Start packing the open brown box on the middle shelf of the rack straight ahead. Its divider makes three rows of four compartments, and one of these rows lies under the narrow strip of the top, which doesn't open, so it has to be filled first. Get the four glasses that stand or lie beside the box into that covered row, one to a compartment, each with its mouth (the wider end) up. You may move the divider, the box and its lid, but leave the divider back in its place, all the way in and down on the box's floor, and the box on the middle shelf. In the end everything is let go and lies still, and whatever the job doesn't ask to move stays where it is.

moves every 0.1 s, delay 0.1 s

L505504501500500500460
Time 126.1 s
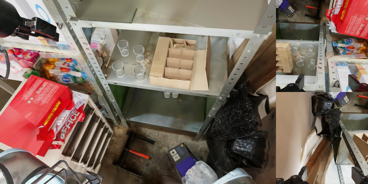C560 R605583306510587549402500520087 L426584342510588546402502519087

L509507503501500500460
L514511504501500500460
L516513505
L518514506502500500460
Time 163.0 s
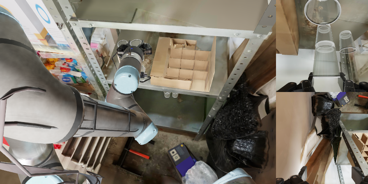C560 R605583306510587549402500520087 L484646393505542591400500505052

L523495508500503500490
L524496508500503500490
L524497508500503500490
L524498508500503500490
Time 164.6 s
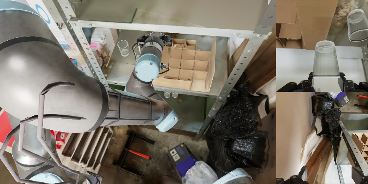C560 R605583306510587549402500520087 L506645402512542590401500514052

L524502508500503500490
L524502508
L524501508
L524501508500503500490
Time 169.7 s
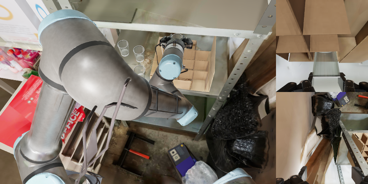C560 R605583306510587549402500520087 L529658409520542588402500522052

L501507500
L501506500
L501505500
L500504500
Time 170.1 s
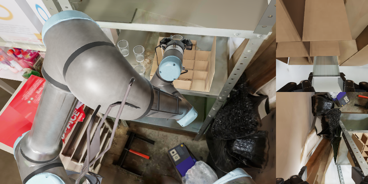C560 R605583306510587549402500520087 L529660409520542588402500522052

L500504500
L500504500
L500504500
L500504500
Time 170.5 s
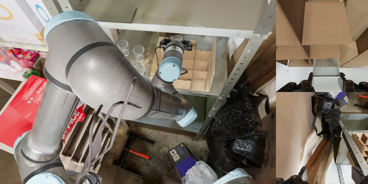C560 R605583306510587549402500520087 L529661409520542588402500522052

L500504500
L500503500
L500503500
L500503500
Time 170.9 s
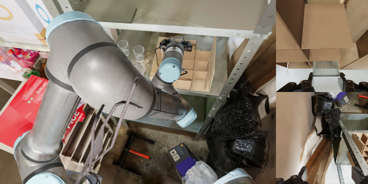C560 R605583306510587549402500520087 L529662409520542588402500522052

L500504500
L501504500
L501503500
L501502500501500500514
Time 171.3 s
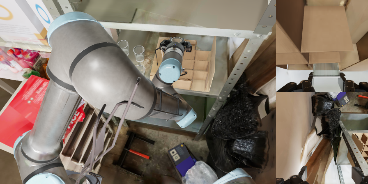C560 R605583306510587549402500520087 L529663409520542588402500522052

L500501500501500500513
L500500500501500500513
L500500500500500500513
L500500500500500500512
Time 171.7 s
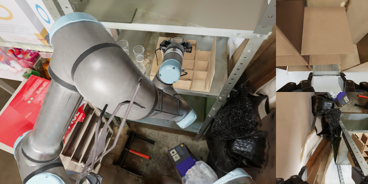C560 R605583306510587549402500520087 L529663409520542589402500522065

hold
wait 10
L499494498
L499488496
L496484493500501501515
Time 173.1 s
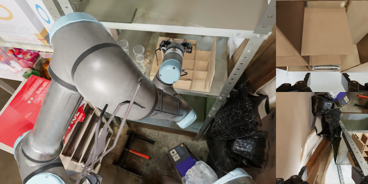C560 R605583306510587549402500520087 L529663409520542589402500522065

L493483490500502501515
L489487488499504501515
L486491486499505501515
L483494486499506501500
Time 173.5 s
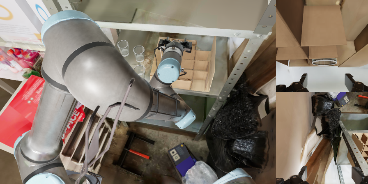C560 R605583306510587549402500520087 L528660407521543588403499523078

L481496486499507501500
L480498485499507501500
L480499485499508501500
L480499485499508501500
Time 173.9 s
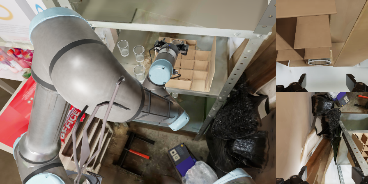C560 R605583306510587549402500520087 L523659403526544586404499529080

L480499485498508501500
L480499485498507501500
L480499485498507501500
L480499485499507501500
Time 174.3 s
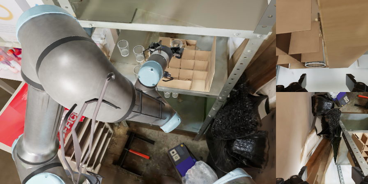C560 R605583306510587549402500520087 L519659399531546583407498536080

L480499485499507501500
L480499485499508501500
L479500485499508501500
L479500485499508501500
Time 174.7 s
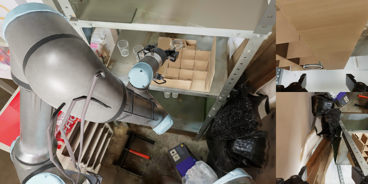C560 R605583306510587549402500520087 L514659395536547581409498541080

L479500485499507500500
L480499485498507500500
L480499485498507501500
L480499485498507501500
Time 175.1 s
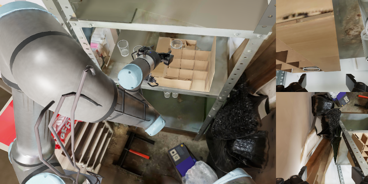C560 R605583306510587549402500520087 L510660392540548578411498546080

L480499485499508501500
L480500485499508501500
L480500485499508501500
L480500485499507501500
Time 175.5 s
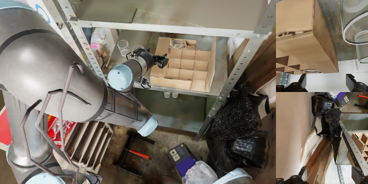C560 R605583306510587549402500520087 L505660388545550574415498553080

L480500485499507501500
L479499485499507501500
L479499485499507501500
L479499485498508501500
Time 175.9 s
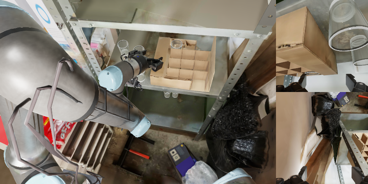C560 R605583306510587549402500520087 L501660385548551571418498557080

L480499485498508501500
L480500485498508501500
L480500485498507501500
L480501485499507501500
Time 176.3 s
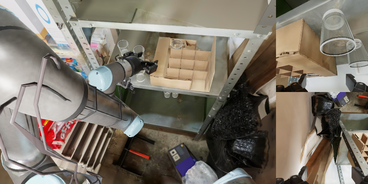C560 R605583306510587549402500520087 L495660381553552567422498563080

L480500485499507501500
L480500484499507501500
L480500484499508501500
L480500484499508501500
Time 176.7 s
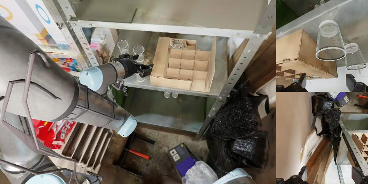C560 R605583306510587549402500520087 L491660377556554563426498567080

L480500485499508501500
L481500486499507501500
L482500487499506501500
L483500488499506501500
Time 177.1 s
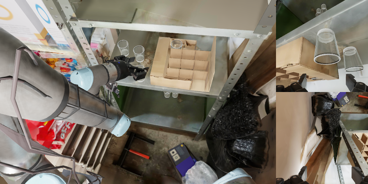C560 R605583306510587549402500520087 L487660374559555559430498572080

L485500489499505501500
L486500490499505500500
L488500491499504500500
L490500492499504500500
